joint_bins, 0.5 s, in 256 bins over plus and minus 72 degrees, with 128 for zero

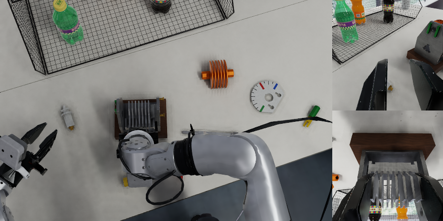R joints -115 -17 102 3 -9 13 65, 316 42 86, 49 -5 -87, 11 99 1, 46. L joints -17 51 17 14 -34 16 -60, 344 229 127, 72 -66 -20, -67 -74 0, 24. Camera 87 22 917, 31 -5 -95, -17 -99 0

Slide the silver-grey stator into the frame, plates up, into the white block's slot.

128 128 129 131 128 125 127 0 128 128 128 128 128 128 128 75
